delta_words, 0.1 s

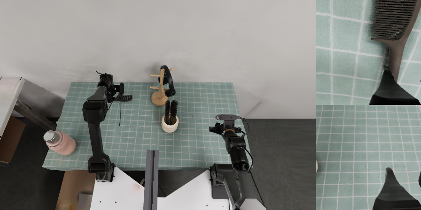R 330 856 342, 7 73 68, 100 -6 -5, 33. L -302 1052 607, -10 99 2, 4 2 -100, 42. Camera 1099, 1 88 47, 100 -1 0

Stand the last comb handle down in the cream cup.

R right 0 open 1 L right 6 up 5 away 1 tipaway 1 ccw 1 tipleft 2 open 1
